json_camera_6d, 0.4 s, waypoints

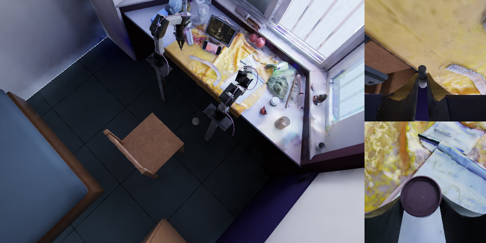R 465 -362 1748, 16 -75 64, 98 19 -2, 51. L -12 -621 1842, -1 46 89, 97 -22 12, 12. Camera 1650, 0 -29 -96
{"right": {"position": [0.465, -0.362, 1.748], "rotation": [0.112, -0.633, -0.766, 0.981, 0.193, -0.016], "gripper": 0.051}, "left": {"position": [-0.012, -0.621, 1.842], "rotation": [-0.251, -0.862, 0.441, 0.968, -0.221, 0.119], "gripper": 0.012}}

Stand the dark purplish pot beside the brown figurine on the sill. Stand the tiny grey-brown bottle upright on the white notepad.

{"right": {"position": [0.467, -0.371, 1.725], "rotation": [0.079, -0.609, -0.789, 0.983, 0.177, -0.038], "gripper": 0.008}, "left": {"position": [-0.005, -0.634, 1.825], "rotation": [-0.246, -0.874, 0.418, 0.969, -0.231, 0.088], "gripper": 0.000}}
